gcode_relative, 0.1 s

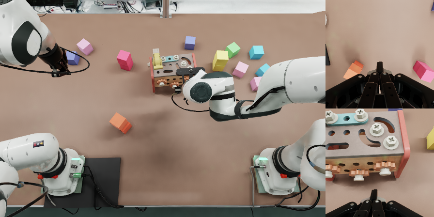R 350 -88 151, 48 3 -88, 8 -100 1, 1. L 330 422 341, 0 0 -100, 100 1 0, 1. Camera -87 27 1040, 35 0 -94, 0 -100 0

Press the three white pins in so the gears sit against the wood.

T1 G91 G1 X2.9 Y-3.2 Z-5.0 A0.1 B0.4 C0.1 S0.1
T2 G91 G1 X0.0 Y0.0 Z0.0 A0.0 B0.0 C0.0 S0.0
